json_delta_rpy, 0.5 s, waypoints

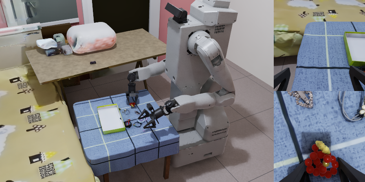R 385 -116 15, 10 37 -92, 97 -26 0, 46. L 440 253 135, 93 2 -38, 2 -100 0, 89. Camera 916 1507 1299, -27 -78 -56, -94 33 0

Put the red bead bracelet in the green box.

{"right": {"position": {"x": 62.1, "y": 8.2, "z": 58.9}, "rotation": {"roll": -0.1, "pitch": -0.1, "yaw": -1.1}, "grip": 0.45}, "left": {"position": {"x": -1.0, "y": 1.0, "z": -2.0}}}
